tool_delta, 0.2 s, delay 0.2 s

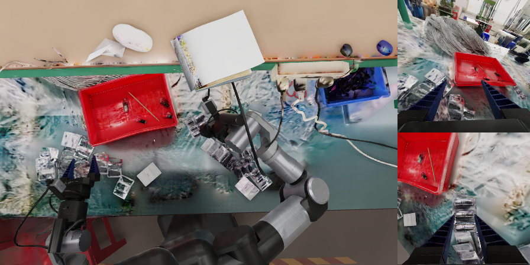R 22 984 111, -44 87 23, 81 28 52, 50. L -431 907 -30, -5 34 94, 95 -27 15, 89. Camera 1071, 0 100 8, 100 0 0

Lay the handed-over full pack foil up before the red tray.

R501452501523503513458 L494519491486492482499
